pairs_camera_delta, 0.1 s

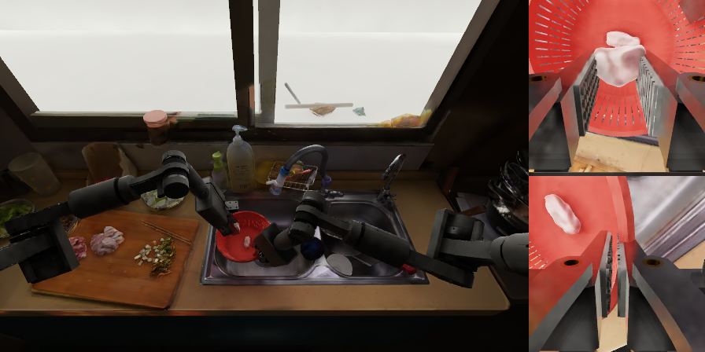R -18 240 768, -28 41 87, 61 78 -17, 3. L -93 155 765, 28 58 77, 18 75 -63, 24. Base. Camera 1009, 1 -68 -73

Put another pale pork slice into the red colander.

R: position x=+0 y=+0 z=+0 grip=-3 | L: position x=-1 y=+7 z=+8 rotation rx=+0.0 ry=+0.1 rz=+0.0 grip=-7 | base forward=+0 left=+0 turn_left=+0.0
